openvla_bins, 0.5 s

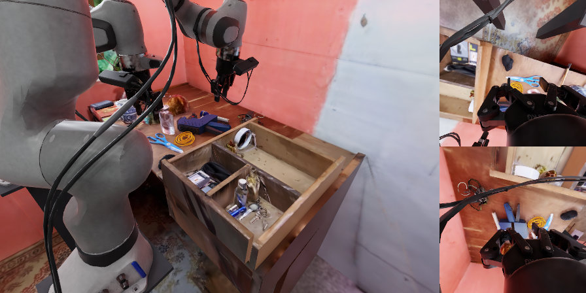R 4 -206 889, -14 72 68, -58 50 -65, 51. L -255 -108 762, 2 81 59, -87 -28 41, 77. Camera 538, 1 -82 -57

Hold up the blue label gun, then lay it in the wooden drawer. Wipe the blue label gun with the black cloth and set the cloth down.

123 137 176 120 98 104 131 147 165 132 124 124 130 226
